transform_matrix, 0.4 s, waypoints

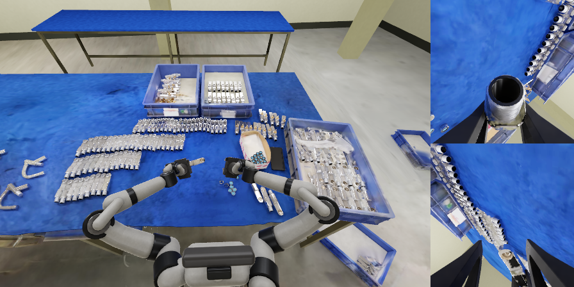R 469 -70 171, 66 35 -67, -75 20 -63, 43. L 489 134 148, 71 -24 -66, 70 24 67, 28. Camera -69 18 1013, 63 -3 -77, -4 -100 2
right matrix: 0.088 -0.750 0.655 0.469 -0.917 0.196 0.347 -0.070 -0.389 -0.632 -0.671 0.171; gripper: 0.043
left matrix: 0.003 0.702 0.712 0.489 0.940 0.240 -0.241 0.134 -0.340 0.670 -0.660 0.148; gripper: 0.028

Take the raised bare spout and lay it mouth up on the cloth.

right matrix: -0.298 -0.788 0.538 0.446 -0.778 0.527 0.342 -0.133 -0.553 -0.317 -0.770 0.152; gripper: 0.045
left matrix: -0.425 0.577 0.697 0.499 0.744 0.662 -0.094 0.255 -0.516 0.478 -0.711 0.127; gripper: 0.000
